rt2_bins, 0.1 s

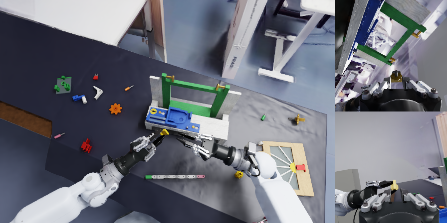R 442 -13 205, 2 99 14, 99 0 -17, 22. L 436 52 206, 81 -55 20, 15 52 84, 25. Camera 198 -45 898, 42 14 -90, 31 -95 0

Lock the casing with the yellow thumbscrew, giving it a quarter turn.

0 129 135 128 128 128 127 195 128 128 128 128 128 128 215
